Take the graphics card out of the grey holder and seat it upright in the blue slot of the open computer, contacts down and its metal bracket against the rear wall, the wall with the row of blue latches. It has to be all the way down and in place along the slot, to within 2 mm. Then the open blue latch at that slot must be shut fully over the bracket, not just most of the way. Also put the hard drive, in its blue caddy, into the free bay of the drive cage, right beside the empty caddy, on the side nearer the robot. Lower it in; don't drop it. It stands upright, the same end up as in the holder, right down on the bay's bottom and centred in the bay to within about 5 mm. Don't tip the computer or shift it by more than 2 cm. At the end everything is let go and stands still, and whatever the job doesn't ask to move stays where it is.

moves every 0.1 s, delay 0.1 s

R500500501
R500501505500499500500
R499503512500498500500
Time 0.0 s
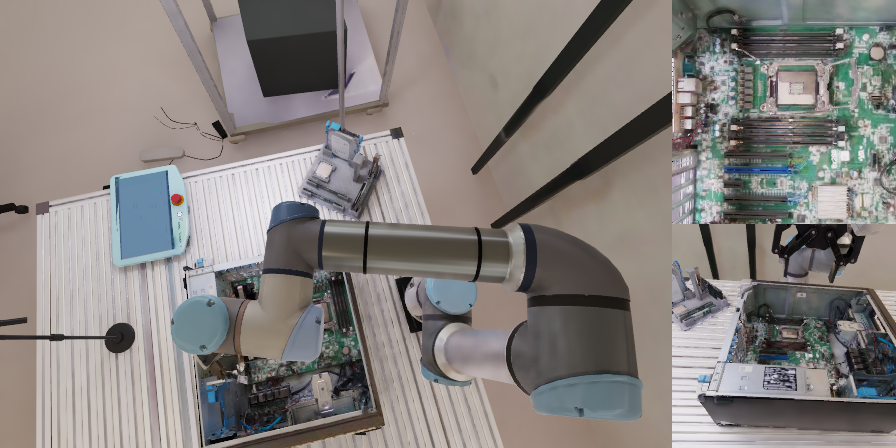C573 R459703255506600506521505402089

R499505521499496500500
R498507530499495500500
R499509539499493500500
R499511547498491500500
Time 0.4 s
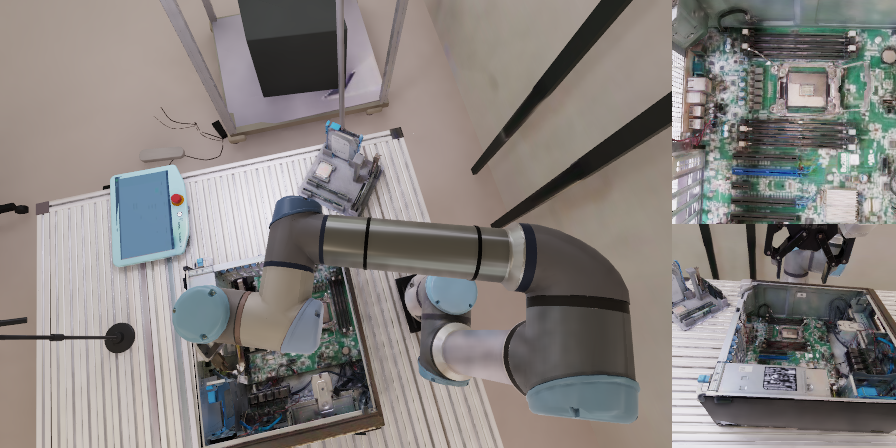C573 R459704260506600506524505403089

R501513554498490500500
R503514561498488500500
R507516568497487500500
R510517573497486500500
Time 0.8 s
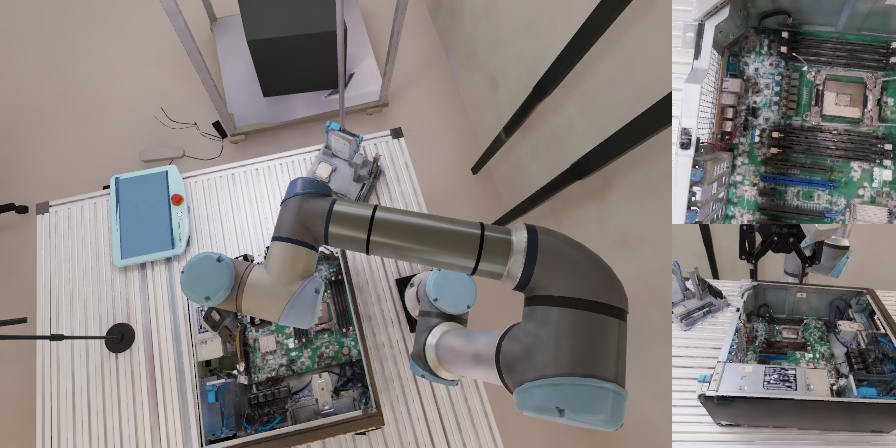C573 R458707270506600505531503405089

R515519577497485500500
R519520581497484500500
R524521583497484500500
R529521584497483500500
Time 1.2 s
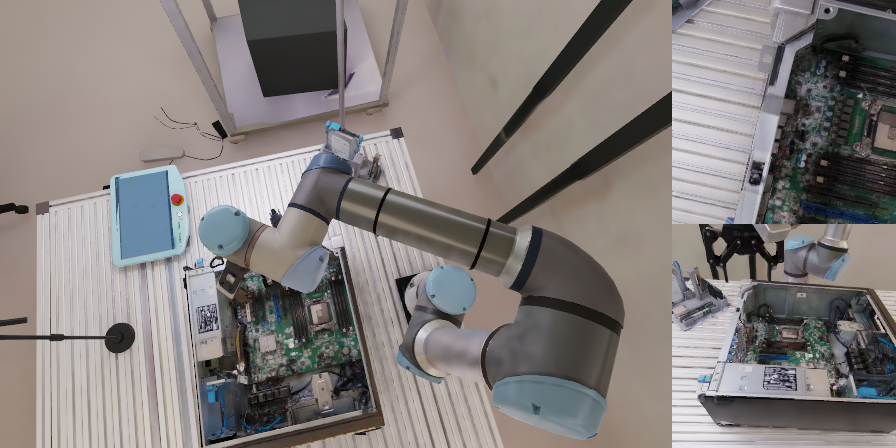C573 R462712290506600503543500410089

R535522584498482501500
R540522582498482501500
R545523580498482502500
R549523577498482502500
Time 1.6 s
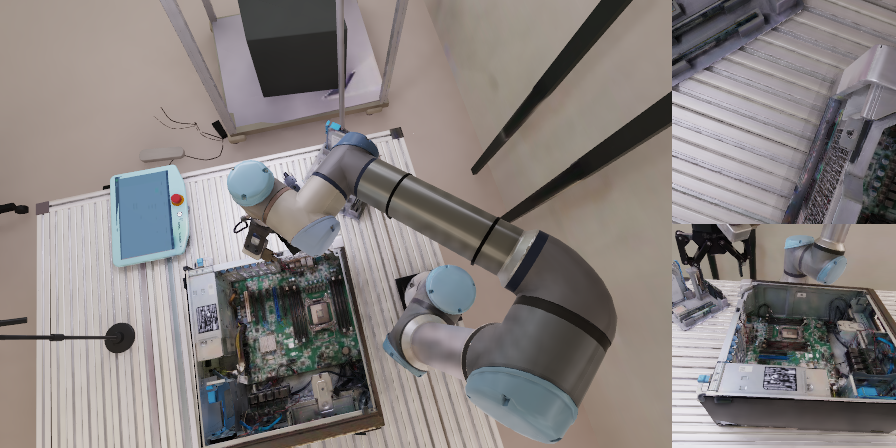C573 R469717311505600502556499417089

R553523574498482502500
R556522570498482502500
R558522565498482502500
R559521560499482502500
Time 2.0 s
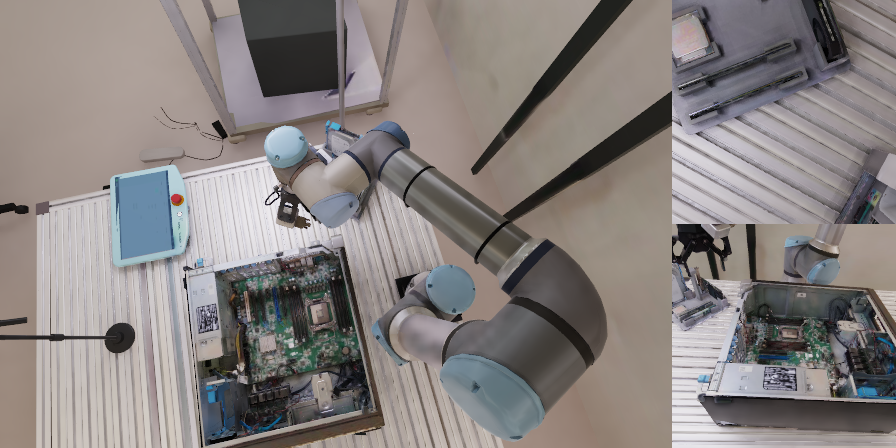C573 R482723329503600500568498427089

R560521554499483502500
R560520549500483502500
R559519543500484502500
R557517538500485501500
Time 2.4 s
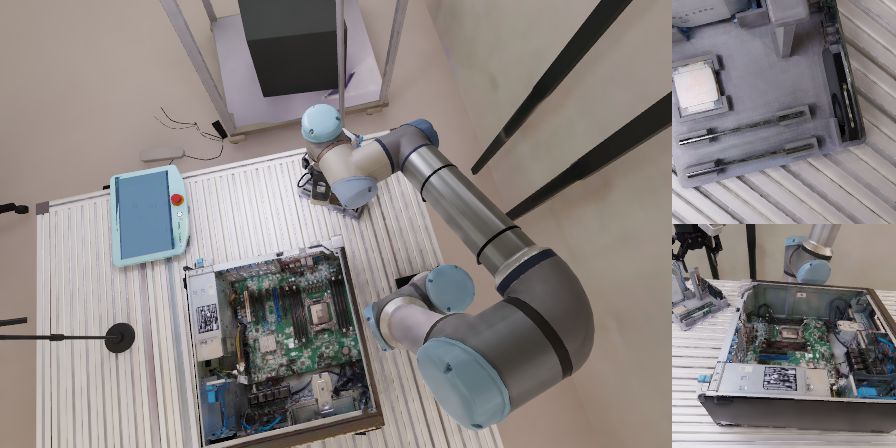C573 R496728343502600500578498437089

R553516533500486501500
R549514528500488501500
R545513523500489501500
R539511519500490501500
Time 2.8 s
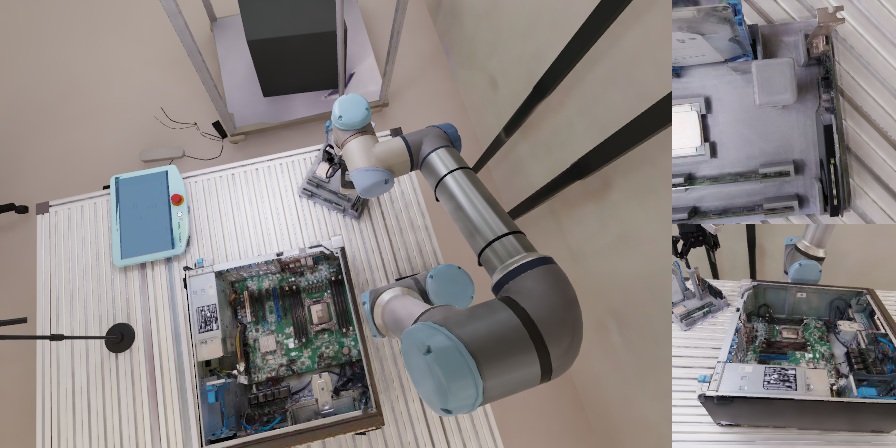C573 R509732351501600499585499447089

R533509515500492501500
R526507511501493501500
R519505508501495501500
R512503505
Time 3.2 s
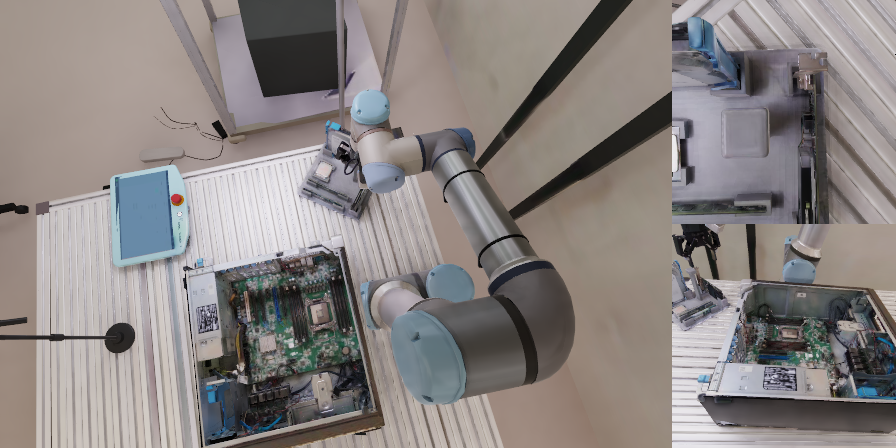C573 R517735355501600499589499454089

R507502503
R503501501
R501500501
hold
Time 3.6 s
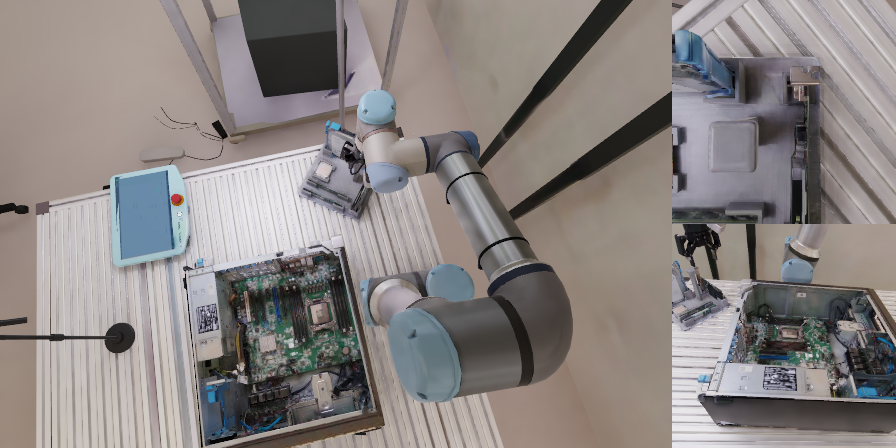C573 R519735356500600500590500455089

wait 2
R500508501
R500528503
R501554503
R502575500
R503583495
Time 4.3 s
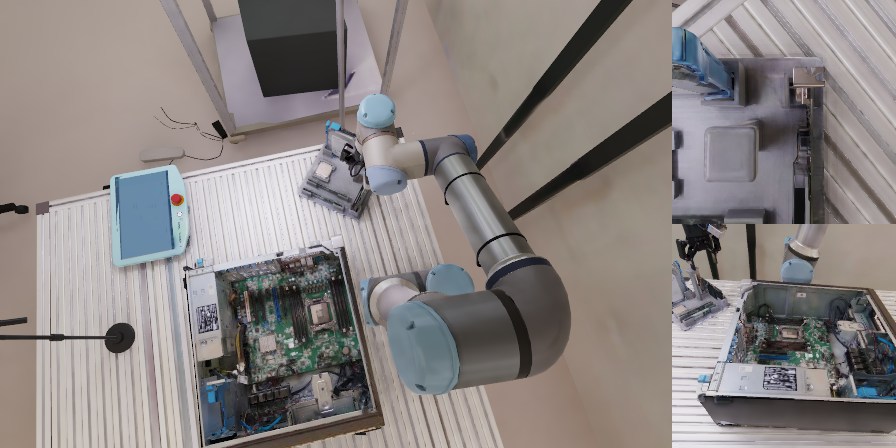C573 R520741357500600501590500456089

R503572492
R502551492
R502531494
R501517496
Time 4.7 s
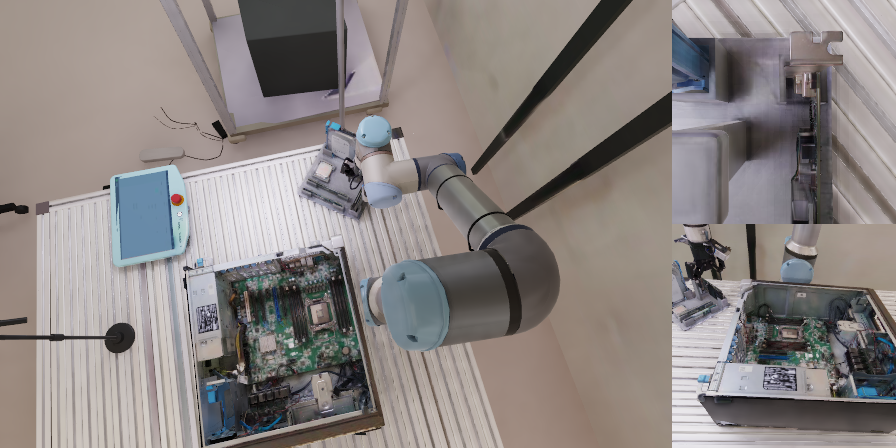C573 R520758356500600501590500456089

R501508498
R500504499
R500502499
hold
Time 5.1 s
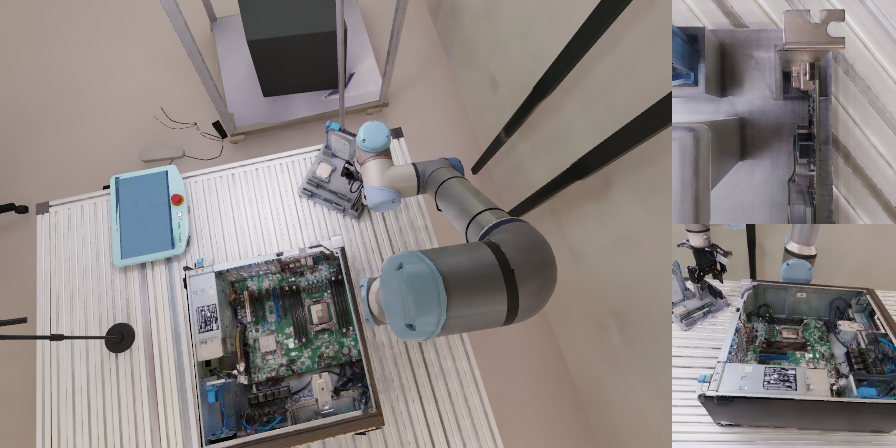C573 R520761355500600500590500456089

hold
hold
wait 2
R500500500500499500460
R500500500500499500460
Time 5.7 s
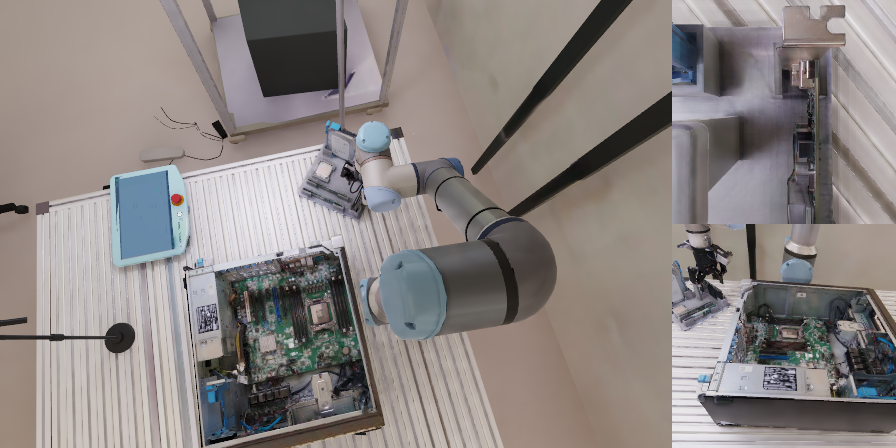C573 R520761355500600500590500456089

R500500500500499500460
hold
R500500500500500500460
R500500500500500500460
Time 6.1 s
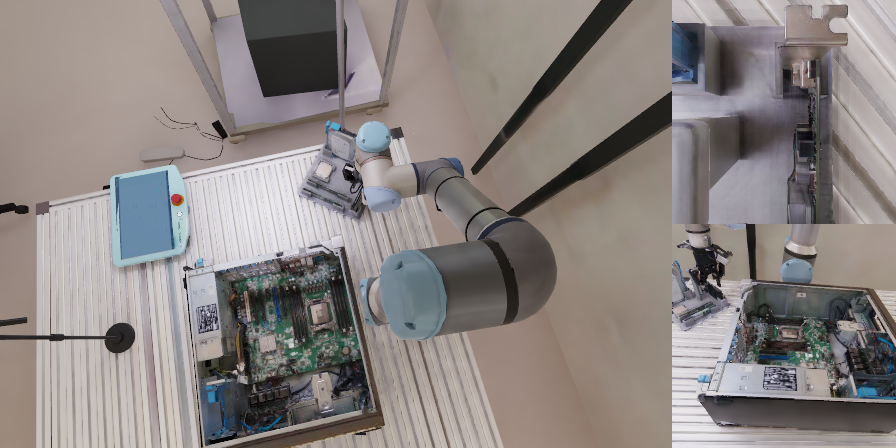C573 R520761355500600500590500456054

R500500501500500500460
R500500501500500500460
R500500501500500500465
R500500501500500500479
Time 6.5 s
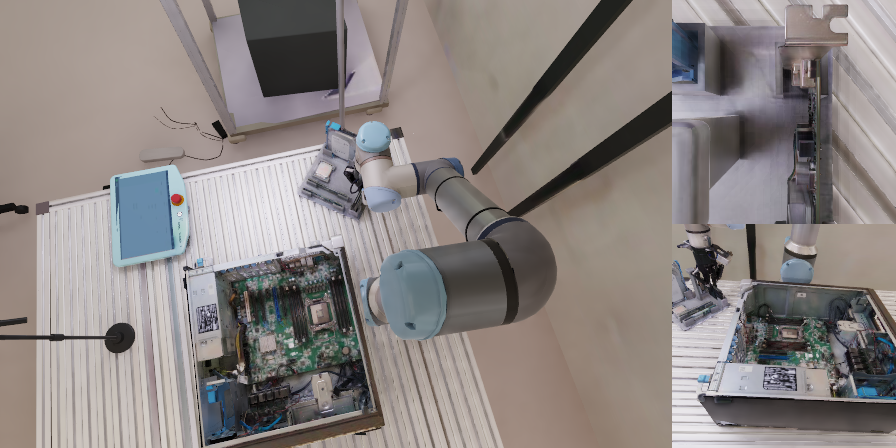C573 R520761355500600500590500456020

R500500500500501500485
R500500500500501500485
R500500500500501500485
hold
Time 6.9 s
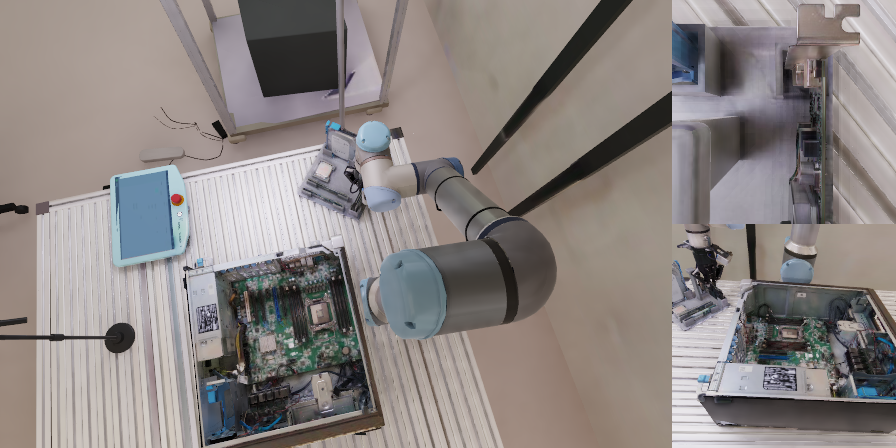C573 R520761355500600500590500456015

hold
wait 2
R500494500
R500488500
R500482500
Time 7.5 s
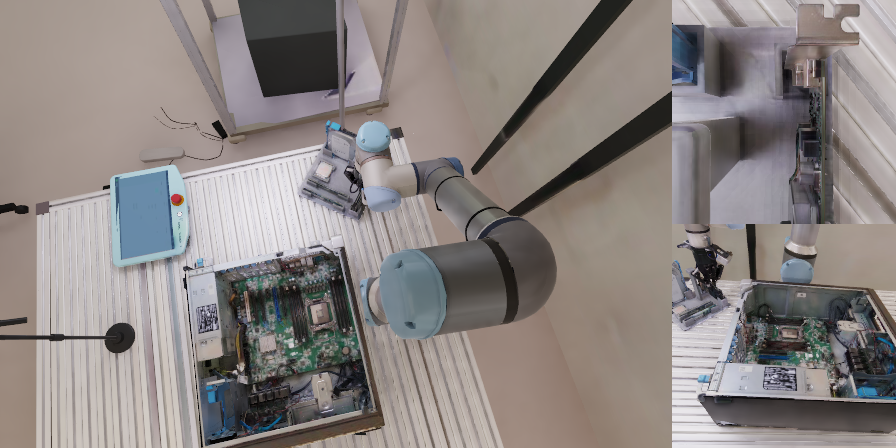C573 R520761355500600500590500455015

R500478500
R500481500
R500480500
R500479500
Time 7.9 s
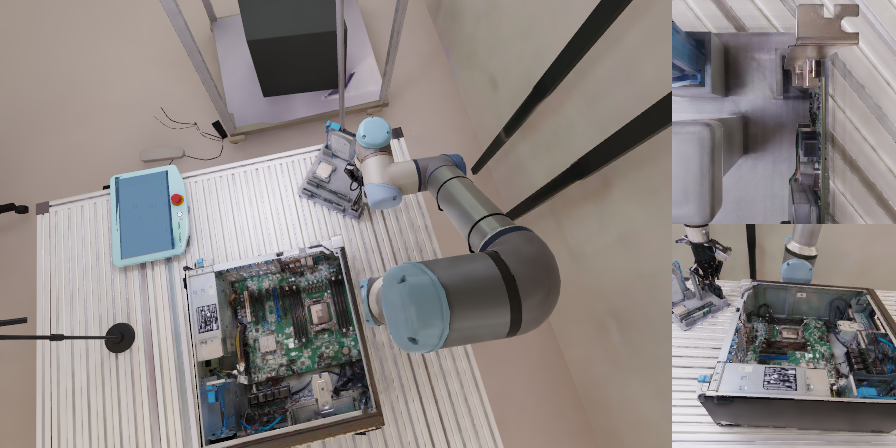C573 R520757355500600500590500455015

R500478500
R501476501
R501481501
R500486501
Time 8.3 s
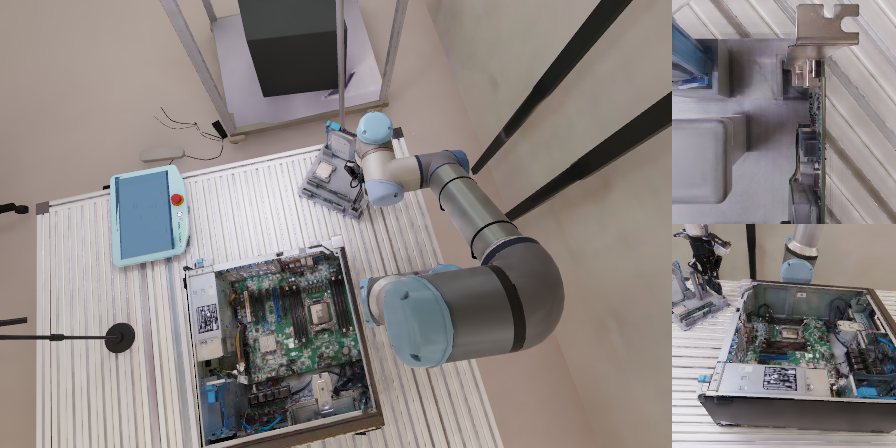C573 R520752355500600500590500455015

R500492500
R500495500
R500497500
hold
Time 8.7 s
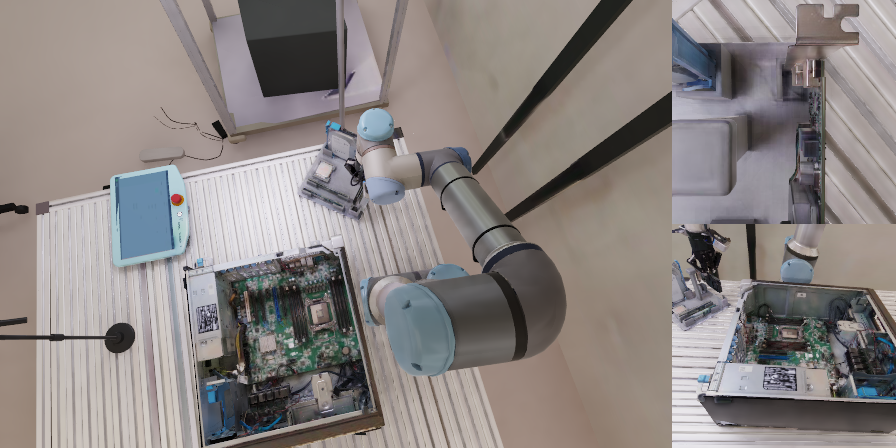C573 R520749355500600500590500455015

hold
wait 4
R498493501
R495472501500498500490
R490442498
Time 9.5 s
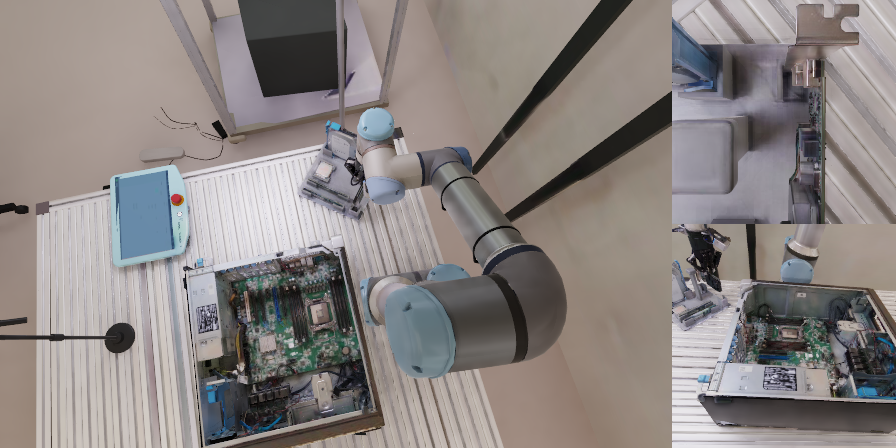C573 R520748355500600500590500456015

R486412492500496500490
R484392482500496500490
R486388473500496500490
R489405472500496500490
